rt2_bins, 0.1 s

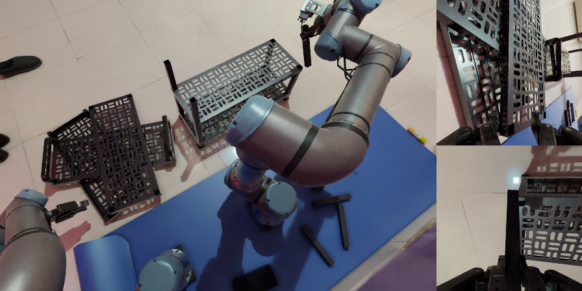R 452 -645 379, 53 -17 -83, 6 98 -17, 22. L 369 403 123, 3 -81 -59, -9 -59 80, 48. Camera -2 24 1003, 34 -20 -92, -51 -86 0

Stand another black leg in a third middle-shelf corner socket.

0 151 119 131 134 110 132 254 128 128 128 128 128 128 113
